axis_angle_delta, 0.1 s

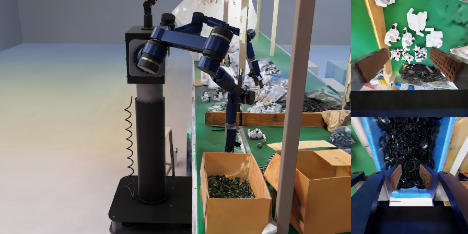R 352 -334 66, 0 -1 -100, 0 -100 1, 37. L 613 435 216, 32 -2 -95, -18 98 -8, 74. Base. Camera 167 -1904 860, -4 94 -34, 100 4 0

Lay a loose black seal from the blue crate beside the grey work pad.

right position: 0.2 -0.2 -0.5; rotation: -0.48 -0.25 -0.84 0.2; gripper: 3.8
left position: 0.0 0.0 0.0; gripper: 7.5
base: 0.0 0.0 0.0
